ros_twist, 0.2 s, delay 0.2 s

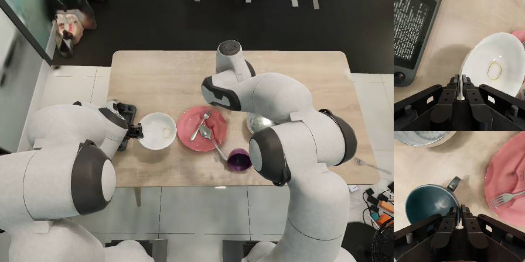R 670 -116 100, 7 -8 -99, -60 79 -11, 6. L 466 246 96, 13 -40 -91, 22 -88 42, 6. Camera 80 24 1094, 38 -1 -92, 1 -100 2

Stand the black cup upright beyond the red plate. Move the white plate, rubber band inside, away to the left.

right_twist: {linear: {x: 0.059, y: 0.179, z: -0.034}, angular: {x: 0.01, y: 0.00, z: 0.08}}
right_gripper: {position: 0.000}
left_twist: {linear: {x: 0.258, y: 0.009, z: -0.007}, angular: {x: 0.01, y: -0.02, z: 0.03}}
left_gripper: {position: 0.000}
